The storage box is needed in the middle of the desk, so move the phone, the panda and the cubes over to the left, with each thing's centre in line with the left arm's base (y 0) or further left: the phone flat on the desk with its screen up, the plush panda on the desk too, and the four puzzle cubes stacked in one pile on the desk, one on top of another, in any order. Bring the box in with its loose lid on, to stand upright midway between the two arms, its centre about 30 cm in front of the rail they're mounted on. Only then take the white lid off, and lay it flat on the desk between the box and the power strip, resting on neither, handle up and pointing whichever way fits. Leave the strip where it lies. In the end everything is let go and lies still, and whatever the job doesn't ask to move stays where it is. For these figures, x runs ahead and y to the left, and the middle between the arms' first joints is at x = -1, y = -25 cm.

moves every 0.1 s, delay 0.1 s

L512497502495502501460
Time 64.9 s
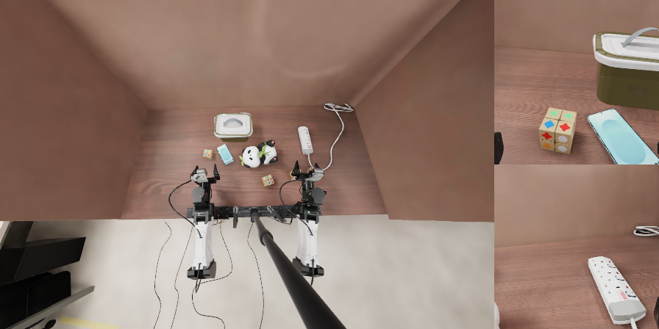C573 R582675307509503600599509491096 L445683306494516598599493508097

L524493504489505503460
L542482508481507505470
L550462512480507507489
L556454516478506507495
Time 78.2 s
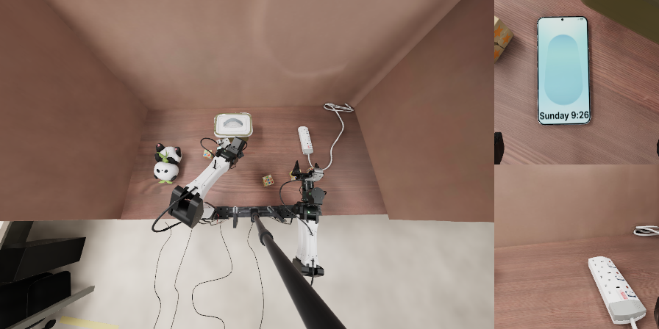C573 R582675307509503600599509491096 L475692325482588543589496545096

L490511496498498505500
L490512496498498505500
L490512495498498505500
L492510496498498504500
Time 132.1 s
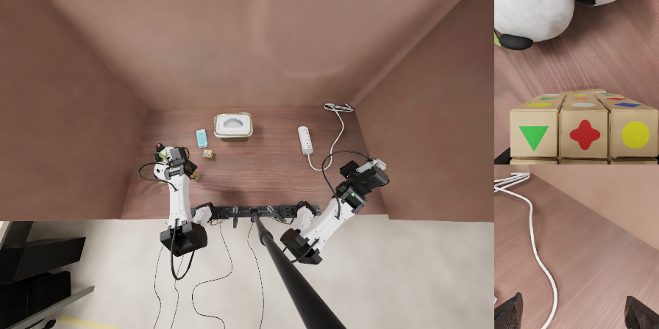C573 R630652294563551559568500427060 L417688298465592521555502584057

L504504503500502497490
L504504503500502497490
L504504503500501497490
L504504503500501497490
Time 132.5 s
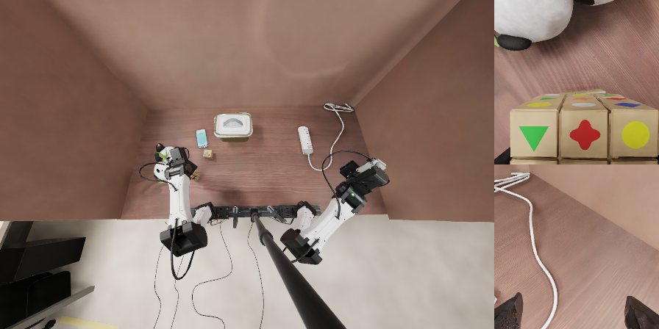C573 R630652294563551559568500427060 L417689298466591521555502583057

L504504503500501497490
L504504503500501497490
L504503502
L503503501
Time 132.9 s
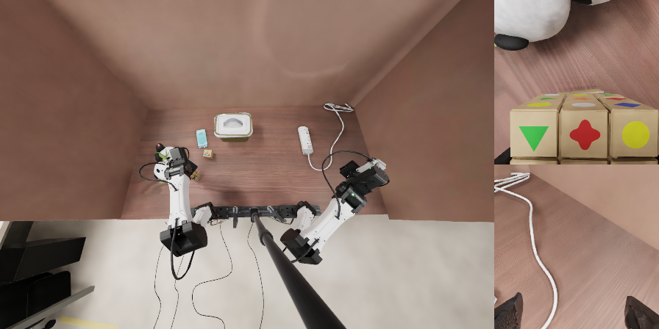C573 R630652294563551559568500427060 L417689299466592522556501583057

L502503501
L502503501
L502502500
L502502500
L502502500
L502502500
L502502500
L501502500
L502502500
L502502500
L502502500499500499529
L502502500500500499529
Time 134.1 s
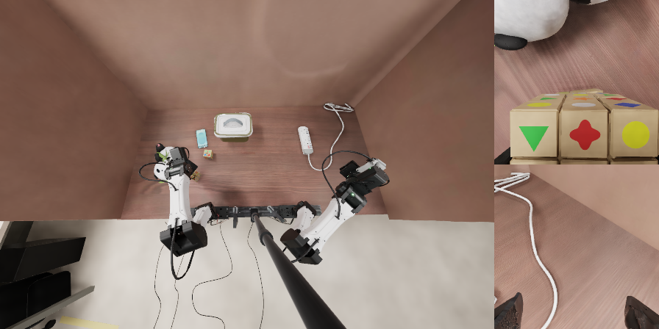C573 R630652294563551559568500427060 L417689299467592522556500583061

L501501500500500500521
L499497499
L498497499
L498497499
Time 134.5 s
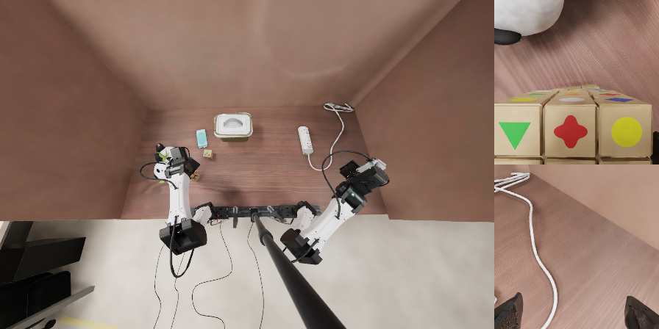C573 R630652294563551559568500427060 L418690299469593521556500583085

L500479499502499502500
L502462498504499503500
L504446504506504503500
L505436512509509504500
L513450524506520503492
